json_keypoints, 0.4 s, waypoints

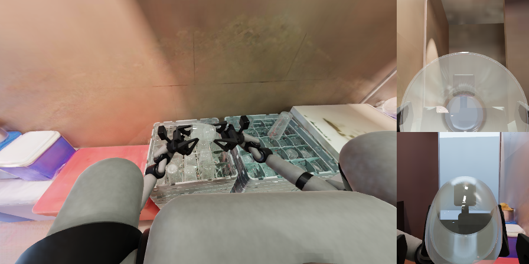R 420 -10 1038, -11 91 39, 99 11 1, 80. L 414 69 1049, 8 -80 60, -99 -10 0, 75. Base. Camera 64 61 1410, 70 -1 -71, -2 -100 0
{"right": {"points": [433.4, -120.1, 990.8, 370.6, -16.1, 1037.3, 470.3, -4.8, 1038.4]}, "left": {"points": [404.6, 164.9, 977.5, 367.3, 64.3, 1049.0, 461.3, 74.0, 1049.3]}, "base": [0.0, 0.0, 0.000]}

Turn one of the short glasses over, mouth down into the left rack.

{"right": {"points": [431.6, -110.0, 994.8, 370.2, -5.9, 1041.3, 467.2, 5.1, 1042.3]}, "left": {"points": [404.6, 165.4, 977.4, 387.7, 66.7, 1048.8, 440.9, 72.2, 1048.9]}, "base": [0.0, 0.0, 0.002]}
